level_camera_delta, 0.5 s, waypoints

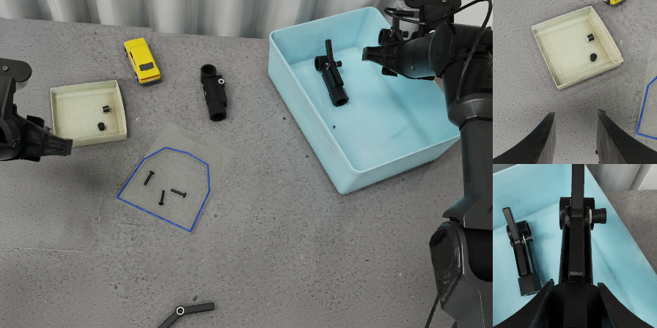R 314 561 543, 4 79 61, 100 0 -6, 30. L -233 551 355, 9 80 59, 99 0 -15, 27. Camera 714, 9 86 51, 99 -11 0

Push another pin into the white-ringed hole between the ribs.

R501574503501500500497
